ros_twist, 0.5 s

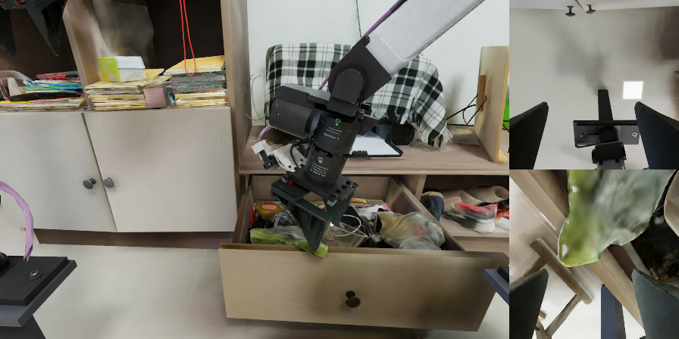R 137 -90 5, 10 22 -97, 82 -56 -4, 83. L 275 443 314, 45 0 -89, -2 -100 -1, 87. Camera -244 -9 289, 91 8 -41, 7 -100 -4

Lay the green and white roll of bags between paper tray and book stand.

right_twist: {linear: {x: -0.001, y: -0.001, z: -0.005}, angular: {x: -0.01, y: 0.00, z: 0.00}}
right_gripper: {position: 0.082}
left_twist: {linear: {x: 0.000, y: 0.000, z: 0.000}, angular: {x: 0.00, y: 0.00, z: 0.00}}
left_gripper: {position: 0.087}
